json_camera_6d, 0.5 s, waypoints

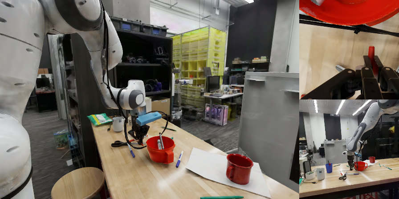R -51 236 799, 7 97 22, -76 19 -62, 10. Camera 432, -1 -98 -20
{"arm": {"position": [-0.051, 0.236, 0.799], "rotation": [0.642, 0.127, -0.756, -0.764, 0.190, -0.616], "gripper": 0.010}}

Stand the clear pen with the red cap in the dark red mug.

{"arm": {"position": [-0.004, 0.135, 0.725], "rotation": [0.665, -0.048, -0.745, -0.677, 0.380, -0.630], "gripper": 0.000}}
